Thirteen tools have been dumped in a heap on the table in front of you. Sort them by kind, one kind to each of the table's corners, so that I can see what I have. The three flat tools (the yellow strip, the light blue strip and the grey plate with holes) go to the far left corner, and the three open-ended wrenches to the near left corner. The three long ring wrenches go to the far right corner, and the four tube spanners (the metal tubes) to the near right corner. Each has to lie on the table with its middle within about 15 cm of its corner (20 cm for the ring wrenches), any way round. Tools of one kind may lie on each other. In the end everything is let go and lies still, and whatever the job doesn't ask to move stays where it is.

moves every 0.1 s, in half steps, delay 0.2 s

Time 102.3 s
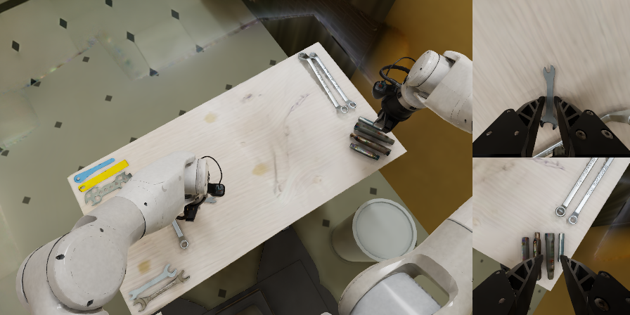C571 R594724352487599507547500588031e599612286 L467742302500600500496500400017e442622250

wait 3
L500480500
L500460500
L491434490500492500490
L479422475500486500490
L458446440500478500490
L441478410501472498490
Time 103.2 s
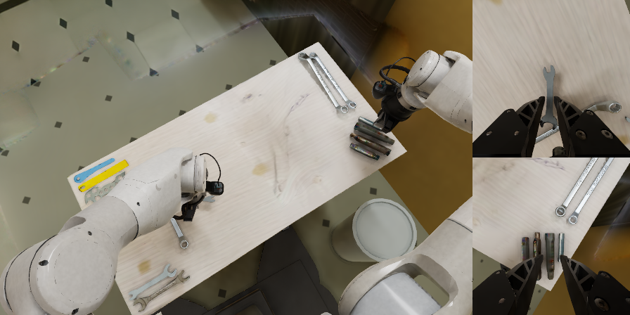C571 R594724352487599507547500588031e599612286 L466733300499600500499500400017e438616248

L432498388498470499490
L432502390498468499490
L435502391498466499490
L433502392498466499490
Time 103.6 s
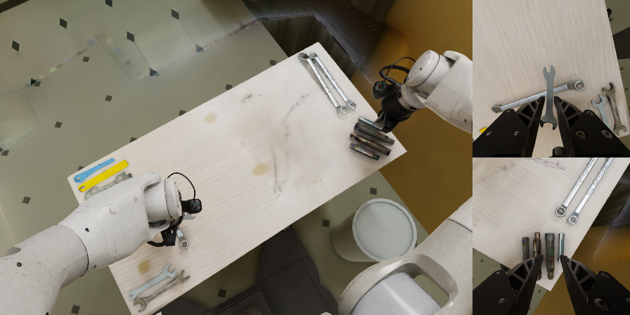C571 R594724352487599507547500588031e599612286 L455728286499600501517501402017e426607239

L438512396498470499490
L438520401500470500490
L458534429500476500490
L478546456498484499490e483524488
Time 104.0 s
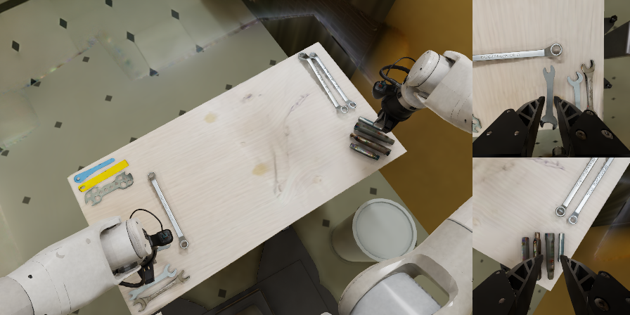C571 R594724352487599507547500588031e599612286 L439730262499600500543501410017e411606222

L493544478499490497490e495526509
L495536492
L497524501
L498518499
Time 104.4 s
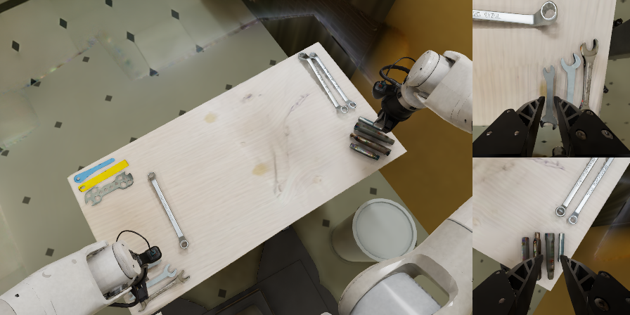C571 R594724352487599507547500588031e599612286 L435738254500600500552500414017e406610218

L499510502
hold
hold
hold
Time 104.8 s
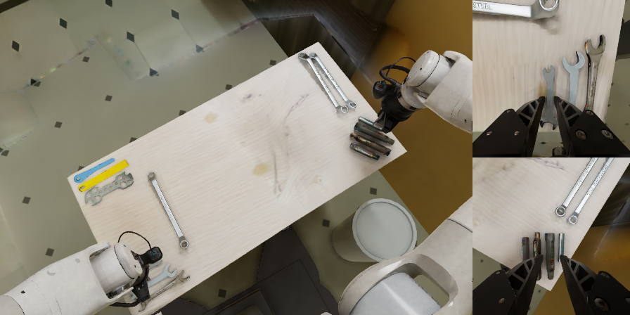C571 R594724352487599507547500588031e599612286 L434742254500600500552500415017e406613219

hold
R479500492 L499498502500500500514
R459502485501502503500 L499498502500500500509
R424500475503506503500 L500496500500500500507
R404500465502508501500 L500496500
R384500456501508503500 L501482498
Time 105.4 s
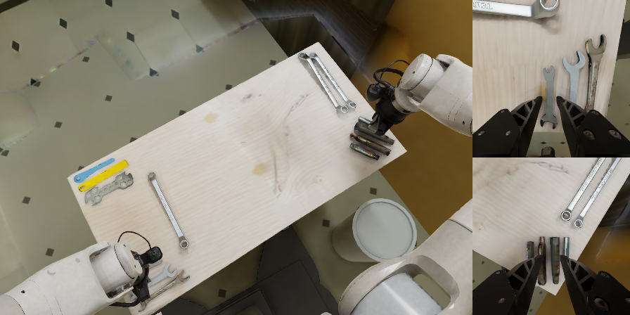C571 R589725350487599508549499587031e599611285 L434742254500600500552500415026e406612219

R376500455503510503500 L501468498
R368498454502510505500e494496504 L496442494
R367500451502510505500e491508512 L493424489
R374504450501510503500 L472430466
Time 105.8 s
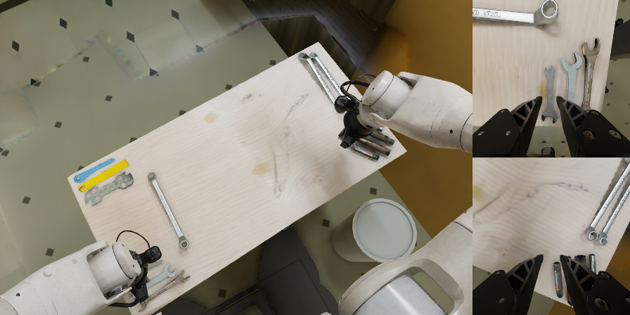C571 R567725342488599511557498582031e600609284 L434737254500600500552500415026e406609217

R371506446501510504500 L454444445
R370504448501512504500 L455470441
R372506447501512503500e434492553 L466490454
R374506448501510503500e412482560 L475500463
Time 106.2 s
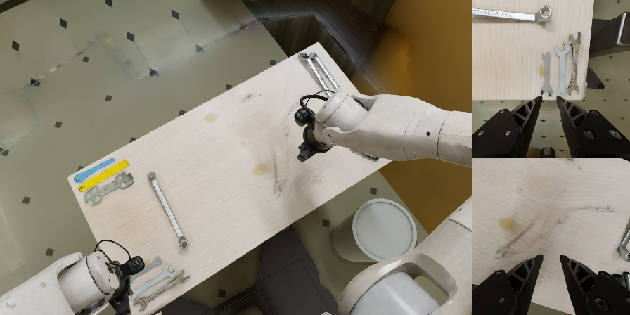C571 R544725334487598514564497577031e598613287 L429725247500600500552500415026e405598205

R378508445501510503500 L480498474
R379508447502512501500 L487498483
R377508447502512501500 L490500486
R375506450501510503500 L496500492
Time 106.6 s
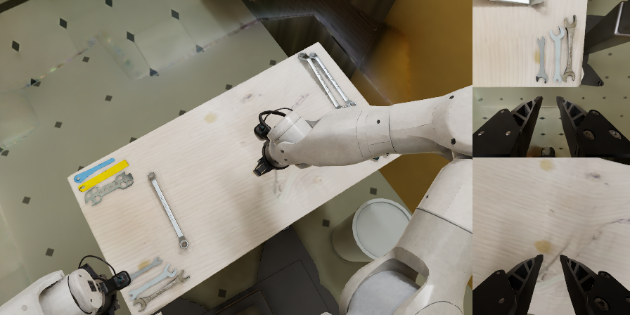C571 R515726323487598517573498568031e580611299 L422724240500600500552500415026e404596197

R375506450501510503500 L499500496
R376506455503512503500
R374506454503512503500e394536510
R376504455503512503500e399544504
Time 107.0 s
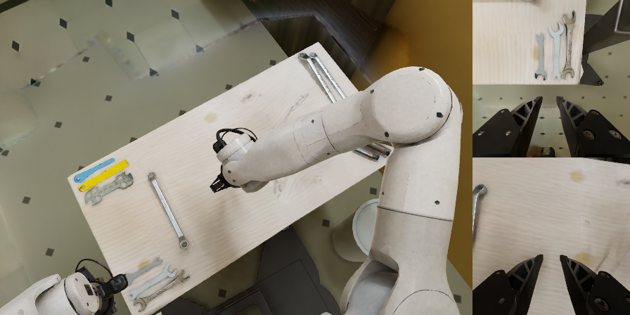C571 R490727313487597520579498561031e556612305 L421724238500600500552500415026e404595196

R372504453502512505500
R374504454502512505500
R378504456502512505500
R405516468501510503500e434566482
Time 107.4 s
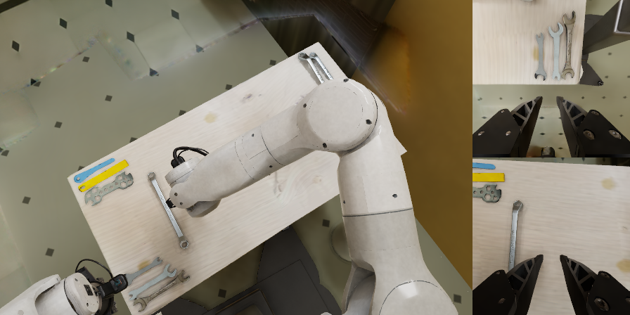C571 R465728303487597523584498554031e535620306 L421724238500600500552500415026e404595196

R432526477501506503500e458572487
R465534485497506501500
R484532492
R497524503
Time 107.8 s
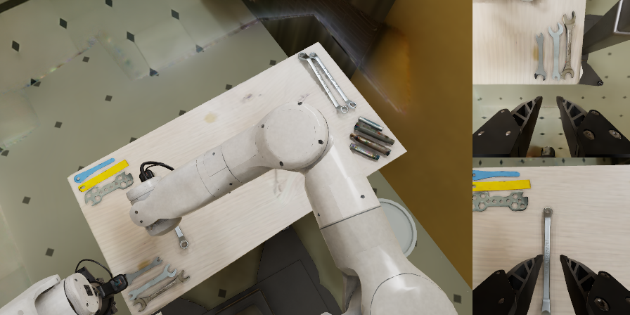C571 R448732297487596525587499549031e522630302 L421724238500600500552500415026e404595196

R501520503e508532501
R499510504e510526502
R500504500
hold
